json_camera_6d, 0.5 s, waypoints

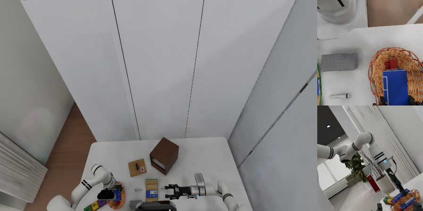R 53 511 954, -100 5 1, 0 -29 96, 57. L -280 569 1085, 9 68 73, -100 7 6, 42. Camera 1271, -3 -69 -72
{"right": {"position": [0.053, 0.511, 0.954], "rotation": [-0.048, -0.956, -0.290, -0.002, -0.291, 0.957], "gripper": 0.057}, "left": {"position": [-0.280, 0.569, 1.085], "rotation": [0.014, 0.731, -0.682, -0.995, 0.074, 0.060], "gripper": 0.042}}

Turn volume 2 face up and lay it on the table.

{"right": {"position": [0.038, 0.511, 0.952], "rotation": [-0.047, -0.958, -0.284, -0.013, -0.284, 0.959], "gripper": 0.058}, "left": {"position": [-0.204, 0.525, 1.026], "rotation": [-0.259, 0.841, -0.475, -0.760, 0.126, 0.638], "gripper": 0.029}}
